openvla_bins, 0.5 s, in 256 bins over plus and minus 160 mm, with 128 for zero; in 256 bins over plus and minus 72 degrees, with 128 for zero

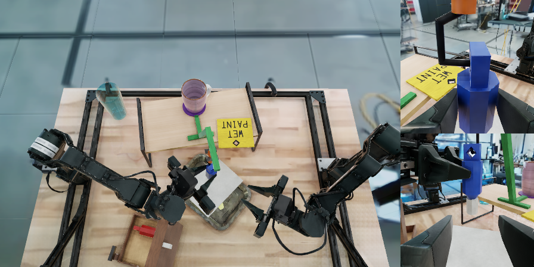R 139 177 857, -87 -44 22, 49 -79 36, 41. L 26 113 856, 76 -49 43, 64 70 -32, 32. Camera 1072, -1 -43 -91

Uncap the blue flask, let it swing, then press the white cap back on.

128 128 128 128 128 128 128 127 128 129 128 128 128 64
